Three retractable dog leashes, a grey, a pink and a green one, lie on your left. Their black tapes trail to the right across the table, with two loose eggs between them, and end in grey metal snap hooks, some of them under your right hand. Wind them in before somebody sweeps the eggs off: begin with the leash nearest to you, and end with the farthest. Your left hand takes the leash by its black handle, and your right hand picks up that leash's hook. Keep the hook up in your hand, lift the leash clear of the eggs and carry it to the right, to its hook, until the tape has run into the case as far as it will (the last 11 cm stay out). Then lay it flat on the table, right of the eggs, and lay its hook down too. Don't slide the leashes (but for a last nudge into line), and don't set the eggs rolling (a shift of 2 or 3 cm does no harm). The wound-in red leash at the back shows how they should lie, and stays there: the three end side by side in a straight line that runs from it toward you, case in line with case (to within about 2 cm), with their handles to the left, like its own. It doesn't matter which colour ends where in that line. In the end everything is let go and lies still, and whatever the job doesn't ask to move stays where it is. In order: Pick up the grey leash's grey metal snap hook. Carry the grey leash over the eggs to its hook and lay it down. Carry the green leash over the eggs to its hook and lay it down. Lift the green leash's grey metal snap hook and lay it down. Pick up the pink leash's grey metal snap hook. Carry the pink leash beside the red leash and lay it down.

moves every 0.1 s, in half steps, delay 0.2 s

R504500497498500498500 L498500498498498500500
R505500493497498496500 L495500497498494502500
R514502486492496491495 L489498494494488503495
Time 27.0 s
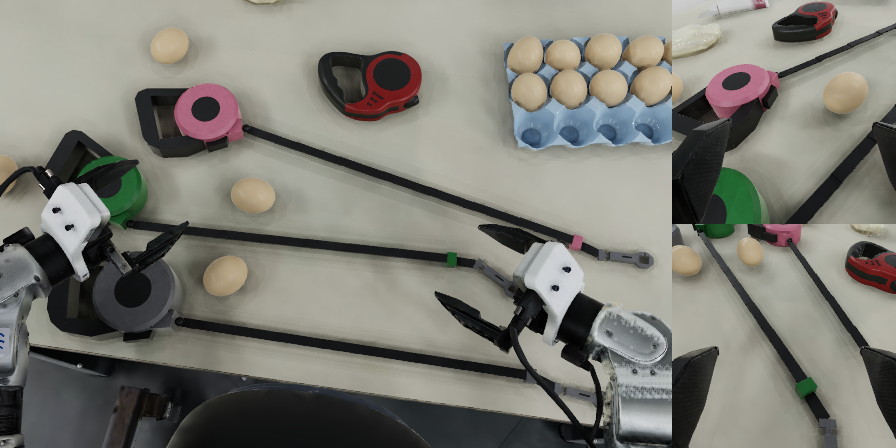C571 R536655290422530556559502581082e566641218 L460653307571527565565514425082e433640231

R519502479490496485495 L483494493493482505495
R528500471485494480491 L476492490489476506492
R531498467482492479493 L474488488487472506495
R538500461480492475489 L469488487485468507491
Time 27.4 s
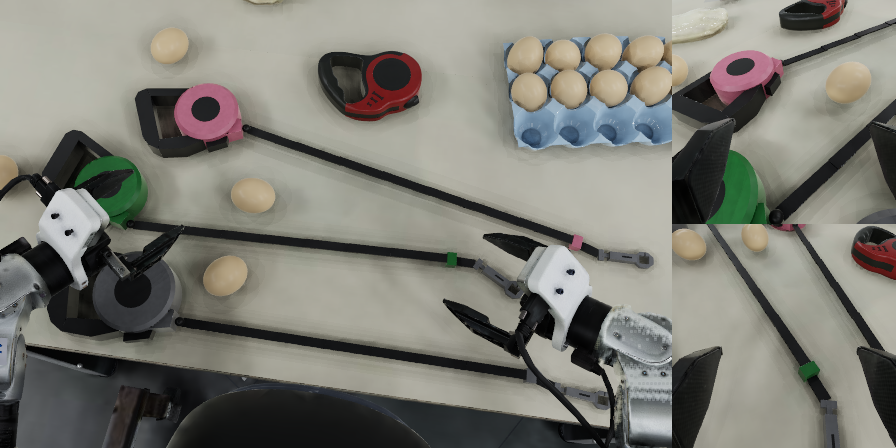C571 R538656287423538552557502582077e569638217 L458654306565532569570512429077e432640228

R542502457479492473492 L465488485483464507493
R545502454477490471488 L461490482481460507489
R547500452477490469491 L458490478479460506492
R551502451478490465487 L457492475477460506489
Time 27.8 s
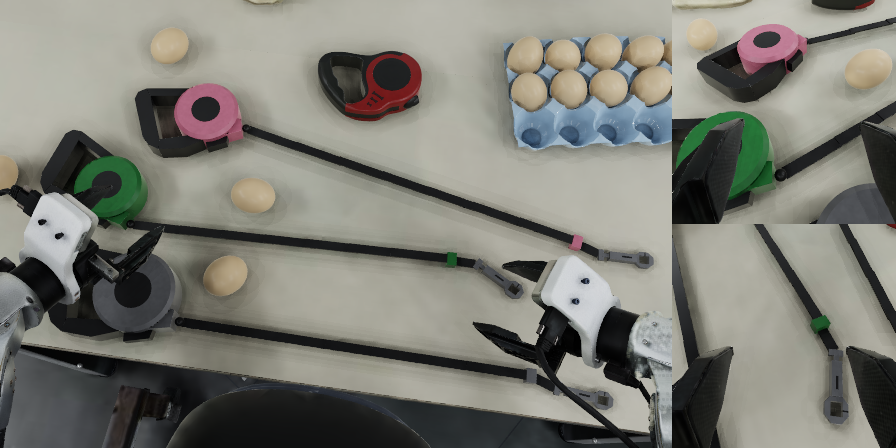C571 R545657279429558540551504586062e575631214 L452653302546542578583508446064e430638223

R553502451478488463491 L455496473474458504492
R553502453480488465487 L455498471474458502489
R553504453480490465491 L455498471474460500493
R550504455482490466489e516438487 L457502471476462500491
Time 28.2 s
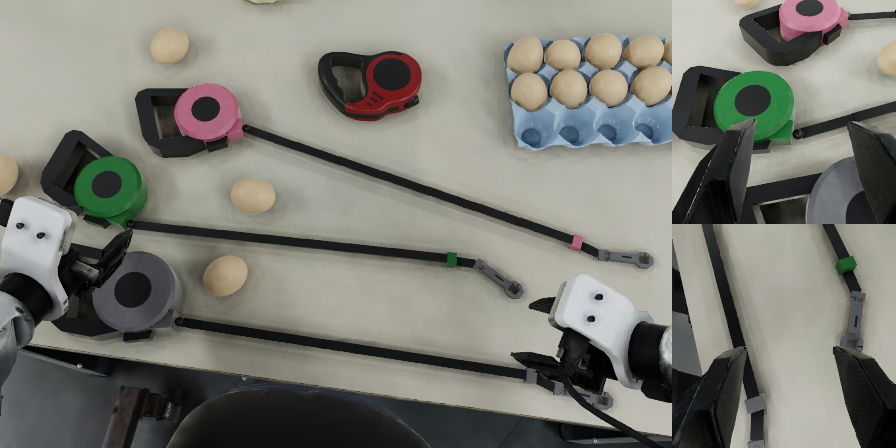C571 R553657270440576525545506589046e579622212 L445651298526554580594504466050e430638223

R548500460486490466493e513434490 L457504471476464500494
R541502465487490472491 L461508470477468498492
R531504469488492478494 L463508472479472497495e480478501
R524500484493496485500 L480508479485486496500
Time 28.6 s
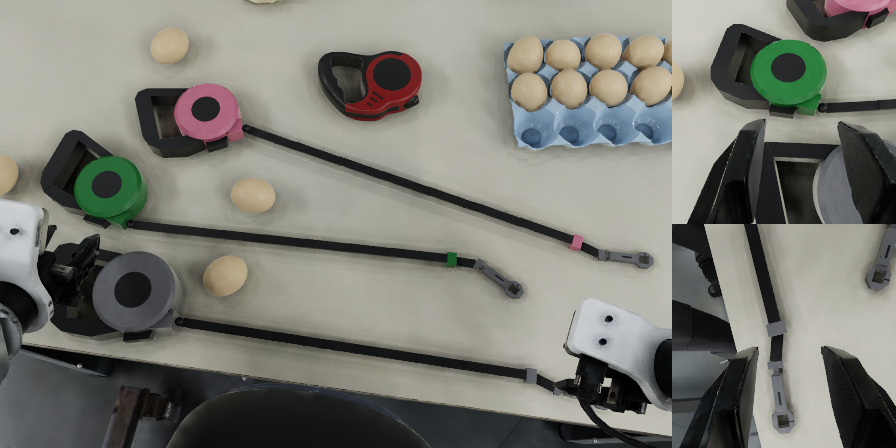C571 R561659261455588512540508591034e581613210 L438650295509563577599502488040e431639227

R522502486496496487495 L488510486491490495500
R523502490498498486500e502470498 L486514490493490495500
R524502488498498486500e500466498 L482518489493488497500e490488477
R517502495498500490500 L484518488493492497500e486482474
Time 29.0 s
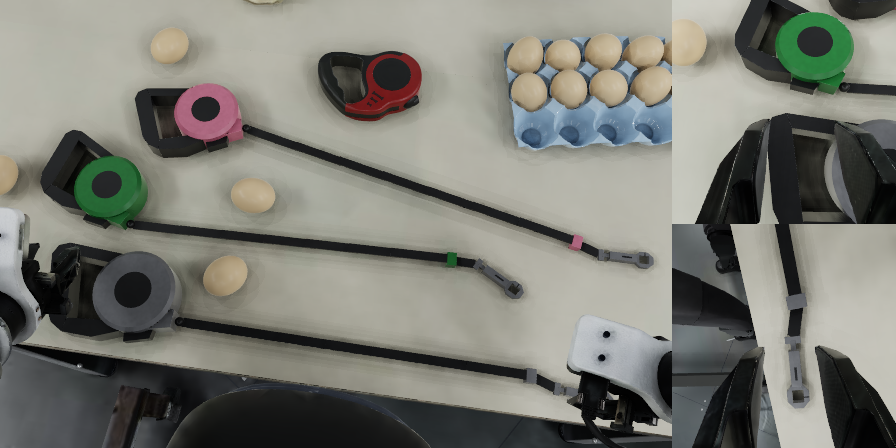C571 R564660258461592506537509593027e581609210 L435652292504568573600500495037e429637226

R510502496499500496500 L491514493496494499494
R512502498499500494500 L494510499498496498494
R513502496499500492500 L493516495496496499500e491484481
R516500497501500492500 L491518495496494499500e488480476
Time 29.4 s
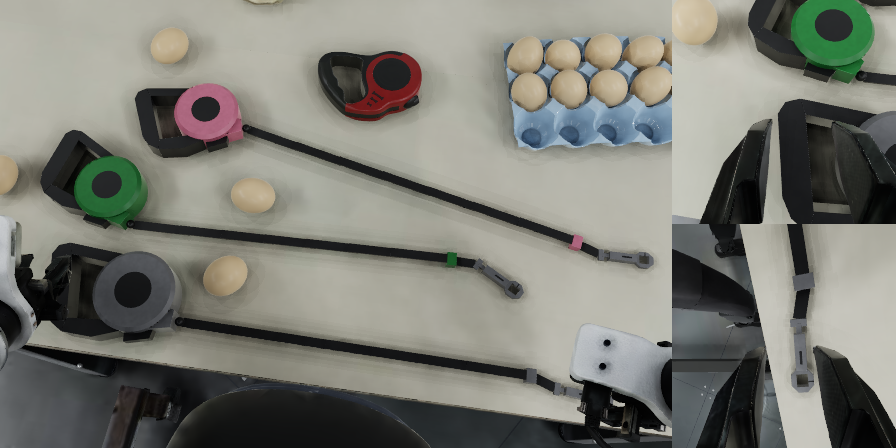C571 R565660256465593505536509593027e581606209 L433654290501570571600499499032e428635222

R516502497499500492500 L491516497
R514498502501500494500 L496508501
R513498504e501486504 L494504499
R512500500e500486502 L494504499
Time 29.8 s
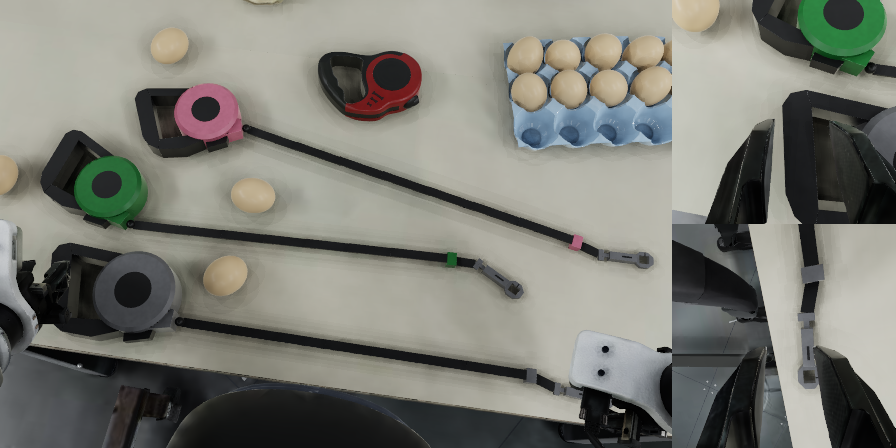C571 R566661256466594504535509593027e581605209 L432656289501571570600498501032e426633220

R511498502 L494504499
R507498503 L494504499
R509498503 L494502499
R509498503 L494502499
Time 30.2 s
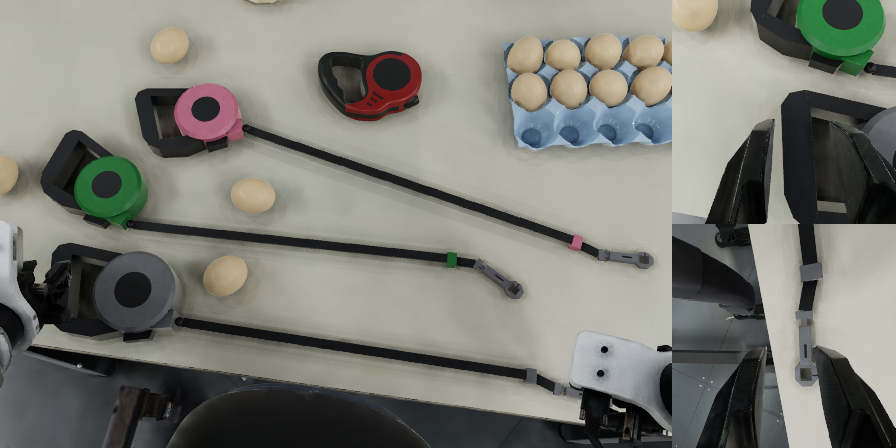C571 R566661255467594503534508594027e581604209 L432657289500571570600498501032e426633220

R506500501 L496502499
hold
hold
hold
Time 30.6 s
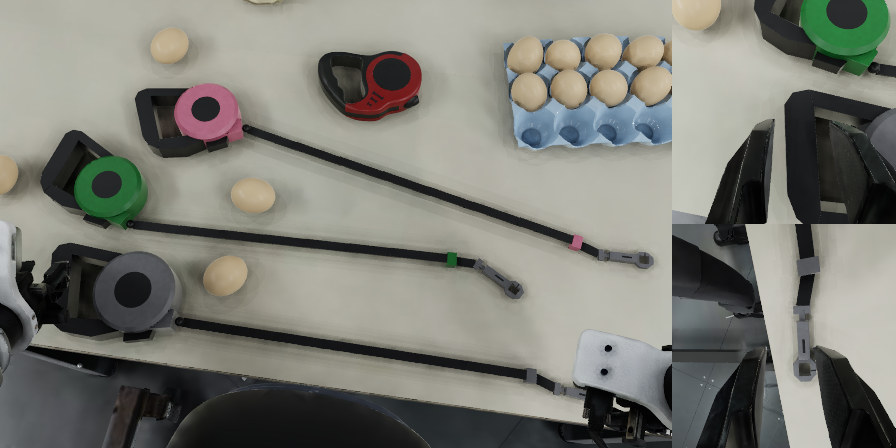C571 R567661255468595503535509593027e581604210 L431657289500571570600499502032e427633220

hold
R504504510 L501506496500498500500
R508512515 L503512493500496500500
R508528509498500500495 L505526493
R506540497494502499495 L504530497
R503532493 L502524500e502500488
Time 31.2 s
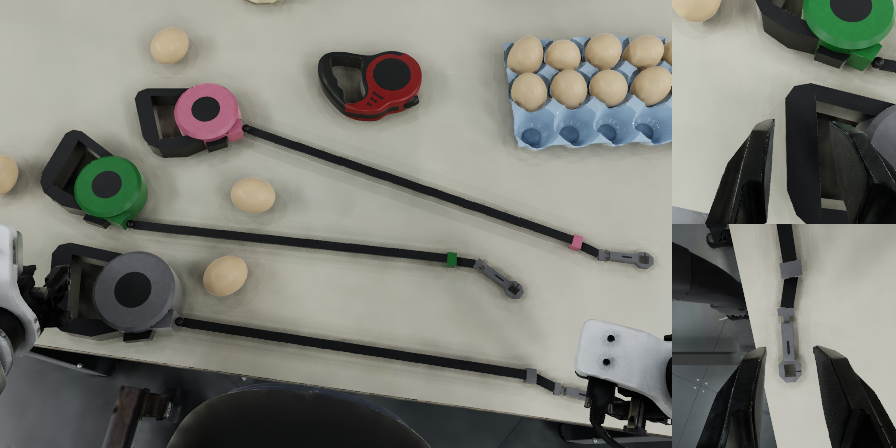C571 R568662258468594506535506593025e581606211 L431659288498572570600498504032e427634218

R503526495 L502520502
R501522496 L502520502
R500520498 L503518504
R500518498 L502518500
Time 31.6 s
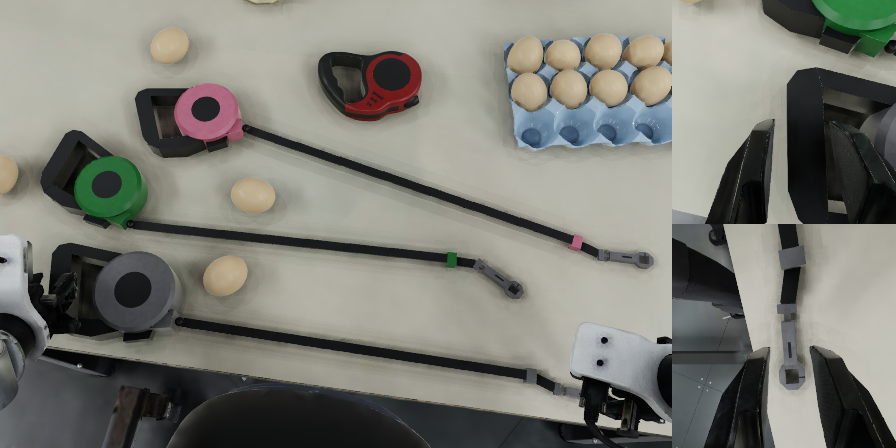C571 R568666258468595504536509593023e581609212 L431663288498572570600499504032e428634216

R498518500 L502518500
R498514500 L502514500
R498514500 L502512500
R500514498 L502512500
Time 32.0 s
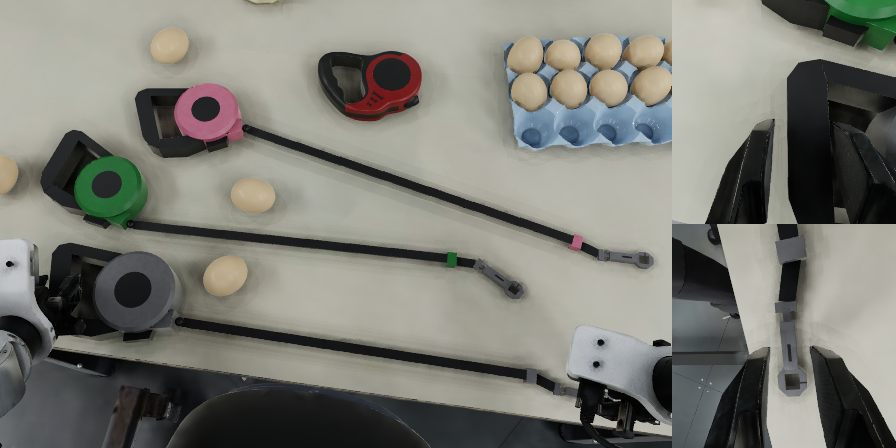C571 R568669258468595504537509593023e581611212 L431666288498572570600499504032e429635215

R498510498500498500490 L502508500500500498493
R498506500500498500490 L502504500500500498493
R498504498500498500494
R498504498
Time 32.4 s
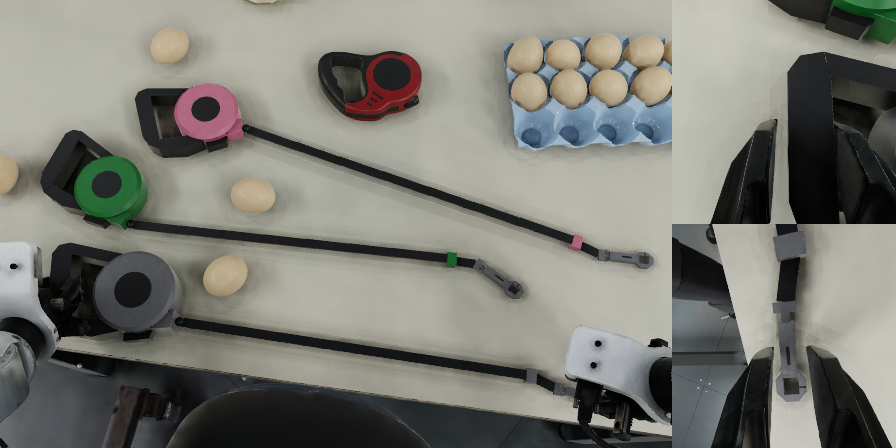C571 R569670258468595504537508593014e581612212 L431668288498572570600499505026e429635215

hold
hold
R498502500500498500486 L502500502500500500475
R498502500500498502486 L502500502500500500475
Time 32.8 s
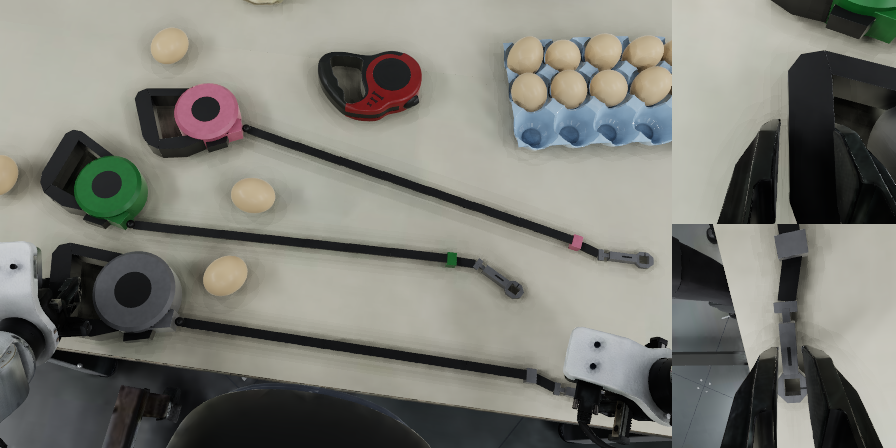C571 R569670257468595504537508593014e581612212 L431668288498572570600498505025e429635215

R498502500500500502491 L502500502500500500480
R500500500500500500491 L502500502500500500480
R500500498500500500491 L502500500500500500480
hold
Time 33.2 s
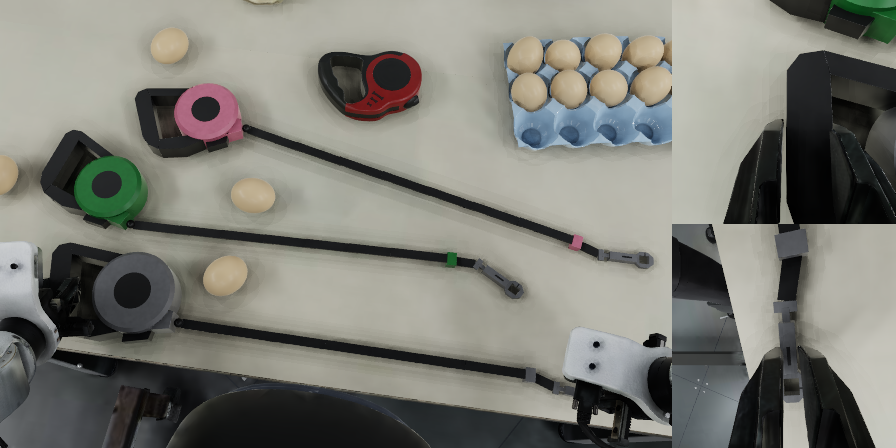C571 R568670258468595504536508593009e581612212 L431668288498572570600498504022e429635215

hold
hold
hold
R500488500 L502486500
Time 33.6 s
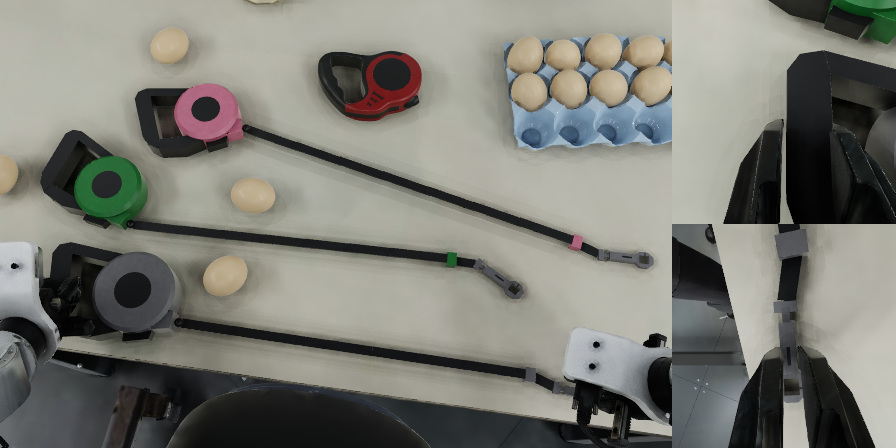C571 R568670258468595504536508593009e581611212 L431668288498572570600498505022e429635215

R500474500 L502472500
R499444504 L502444502
R499422508 L501418508
R488422514502498502491 L523420504
R477434518 L542434497e477468518
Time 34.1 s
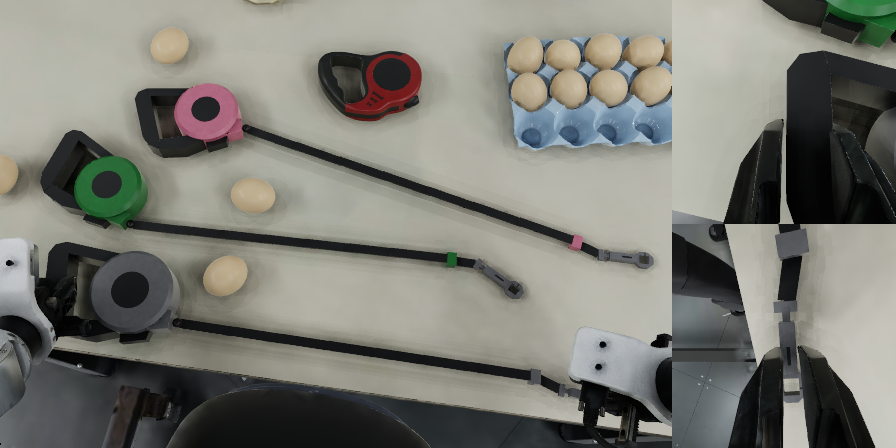C571 R569665257469595503536509593009e581608211 L432663288497573569600499505022e428634217

R465460522 L570462495501508496490e479466507
R464480516502498500491e501494518 L583478497503512493490
R471496509e501498516 L571494499502510489490
R472504503 L567496499501510492490
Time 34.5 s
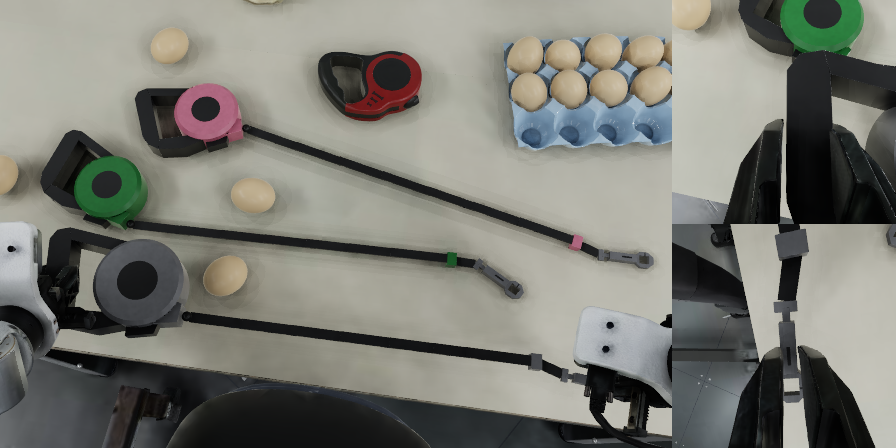C571 R565655260469595504534507594009e582603213 L439653287498572569600501502022e425630221

R471502507 L571496501501512492490e489480520
R465502512498500500491 L587496500500516490490e482464527
R481504505 L559498501501510492490
R483504505 L561500498500508490490
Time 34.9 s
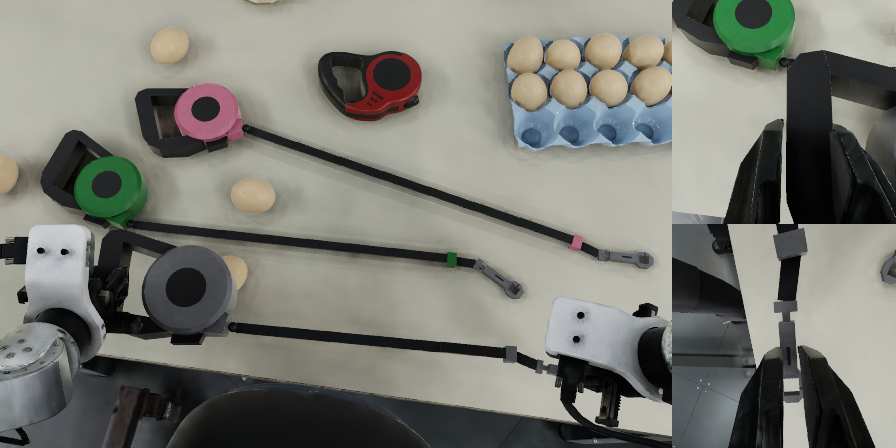C571 R558655262468595504533507594009e582605216 L453653287507572569600497493022e424628224

R479500506500500498491 L567498501500510490490
R469498511e498504525 L585496500500516490490
R479500506e499498518 L562500498498512490490
R479502506498498500492 L564504494496510488490
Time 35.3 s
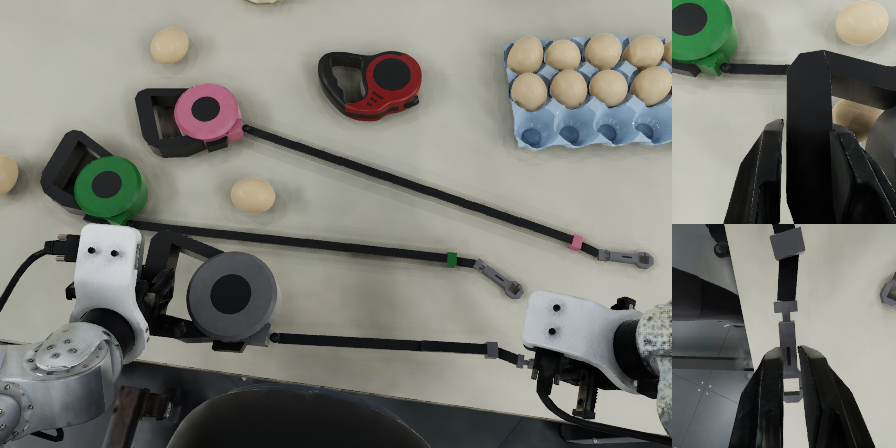C571 R554655263469595503532507594009e582607219 L465653286516571568599494484022e422624230

R476502504 L568504495497510492490
R475500510 L578502495499514492490
R483500507 L579510489495512493490
R487500506 L579514487493510495490
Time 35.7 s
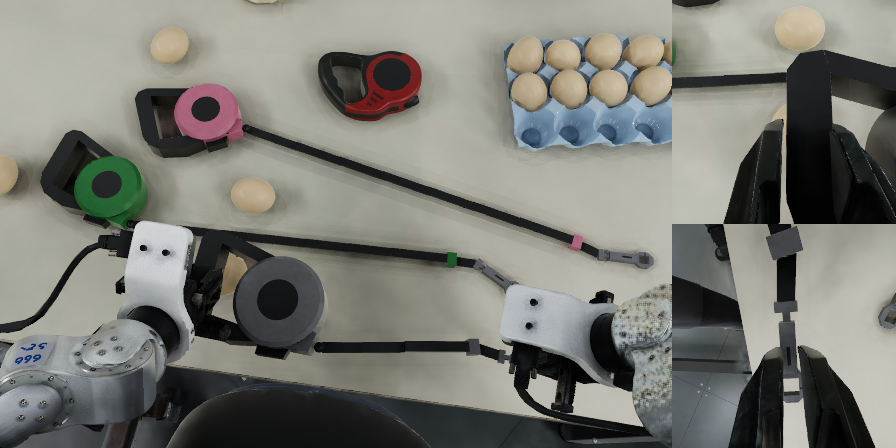C571 R551655264468595503532508595009e581608222 L476652286524570567597489477022e424624238

R492506503500498500492 L567518487498492502490
R497512505 L550528484500474512490
R501524504502496500492e500502502 L525536492503464518490e557440612
R499534506e498506502 L500550500501466520490
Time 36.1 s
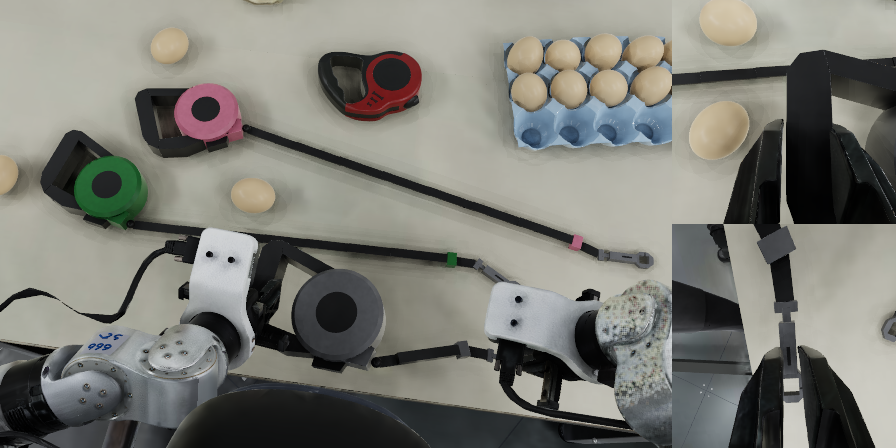C571 R548657264468595501531510595009e581610225 L492654283527571565596485476022e435629252

R501524504 L484556486495470517490e623346624
R499526504 L483558484496476515490e682370600
R499528504502498500492 L467548497503480516490e672408559
R490528502500492502492 L436554518506472521490e604470514
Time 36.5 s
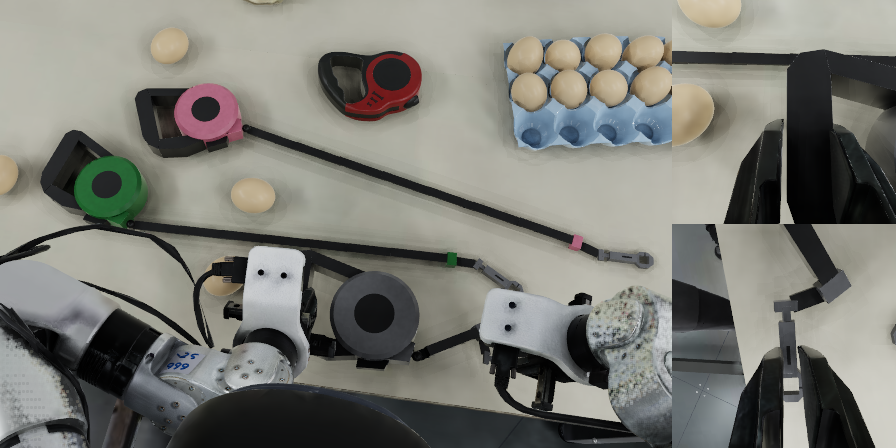C571 R550662265470595502533508594009e581611225 L500658281519572567598489484022e451616269

R492518503502494502492 L450528530508476511490
R501516506 L487510518506490501490
R501516506 L498506512506496499490
R501516506 L504506512506500497490
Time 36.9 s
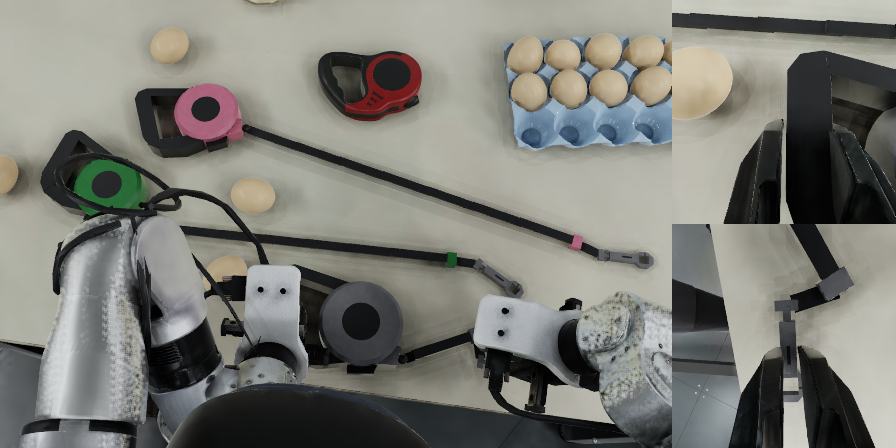C571 R548666264468595501530509595009e581613225 L491666282503573568600500496022e469609275

R501514506 L504504512506502497490e486512498
R499514506 L504502510e484510499
R499514506 L504500510506502501490
R499512504 L503498508506502501490
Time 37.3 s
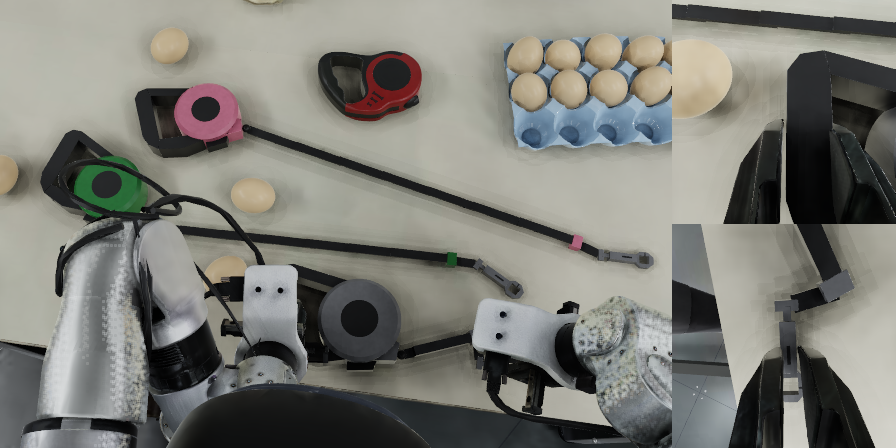C571 R549669264468595501530509595009e580614224 L492668282504573568600498497022e469610275

R501506504 L501498506
R499502504 L499498506e492500499
R501502504 L499498506e488502500
R501502504 L501498506
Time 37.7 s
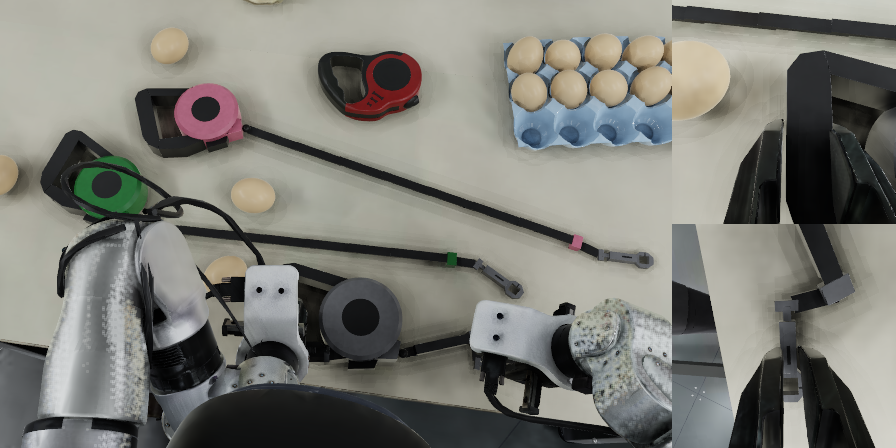C571 R548670264468595501529509595009e580615224 L492668282504572569600498497022e469611275

R501502504 L501498506
L501498504e490502500
L501498506e490502500
L501498506e490502500
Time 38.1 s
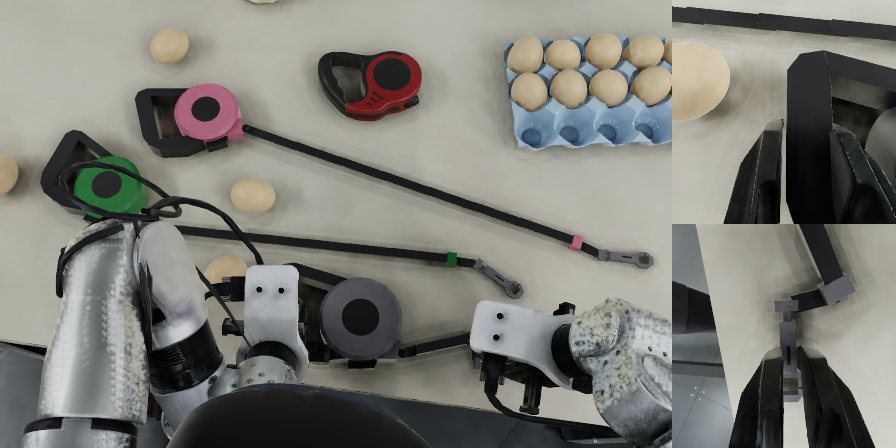C571 R548670264468595501529509595009e580615225 L492668282504572569600498497022e468611275

R501500504500500500517 L501498506502504502514
R501500504500500500517 L501498504502502502511
R499500504500500500513 L501498504502502502508
R499498504 L503498504
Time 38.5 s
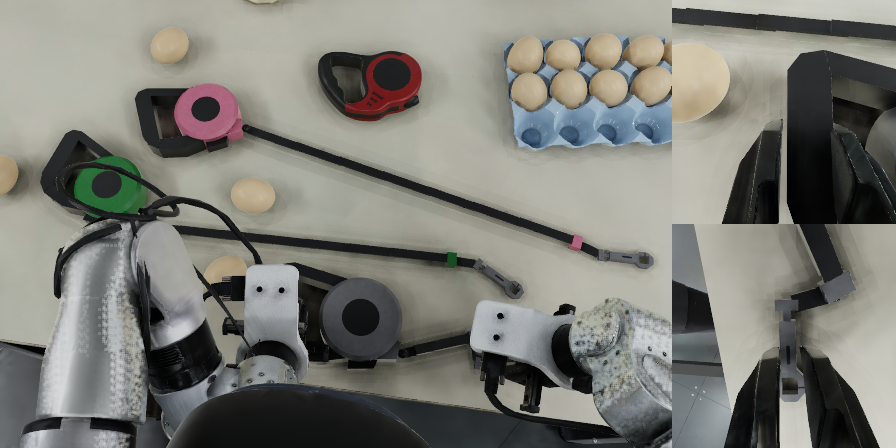C571 R549671264468595501529509595023e580615225 L491668282503572569600499497031e468611275

L503498506
L503498504
hold
R500486500 L500482502
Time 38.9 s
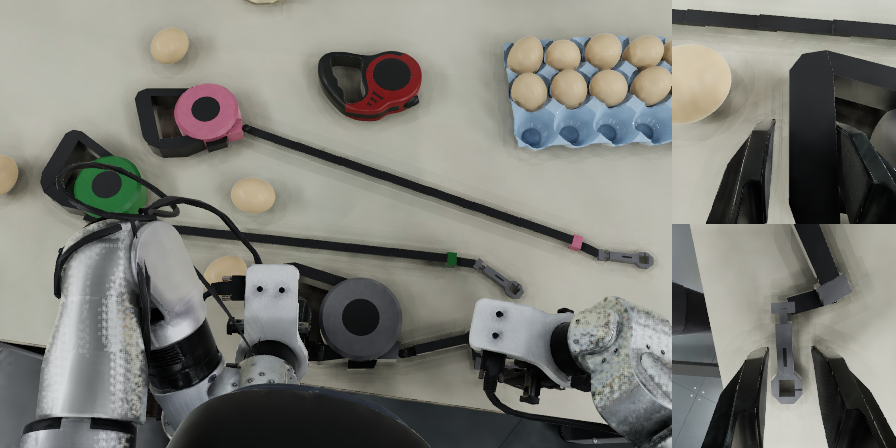C571 R548671265468595501529509595024e580615225 L492668283503572570600499496031e468610275

R500472500 L502468502
R500466500 L500450500499504496500
R498466500 L495446497497504494500
R498476502502502502500 L494454499496508490500
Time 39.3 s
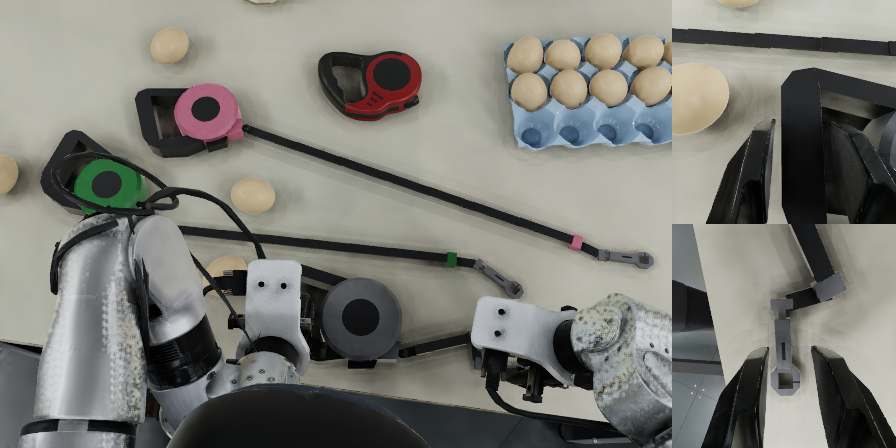C571 R549667265469595501529508595024e580614225 L493663284506570571600498494031e467606275

R499482504 L494466499498512490500e430474493
R498486511502506500500 L478480524505512491500e404482483
R500488514502510500500 L471484547513514490500
R500492512500508500500 L482492537511514492500
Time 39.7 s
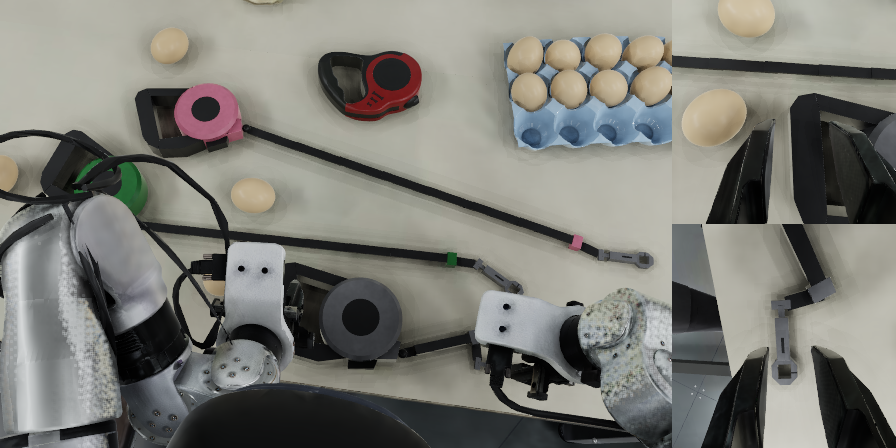C571 R549664266469595503530507595024e580612225 L489655286511569571599493492031e459599274

R500496510500508502500 L470500541510510496500
R498496514502508502500 L463502549510508496500e429494461
R499496516502510500500 L448498565513504496500e419496450
R498494514502506500500 L469500544508504499500
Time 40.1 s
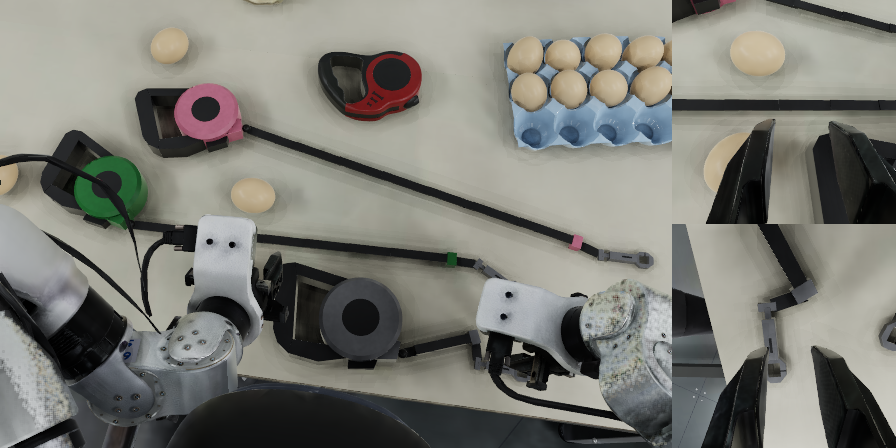C571 R549664268469595504535507593024e580613227 L483654294518563575598489485031e446596269

R502496514502508500500 L472500541506506499500
R502498514500510500500 L463498549504504497500
R501498520500512500500 L445496560506502497500e456500456
R502498522502512500500 L440500556501502504500e456508456
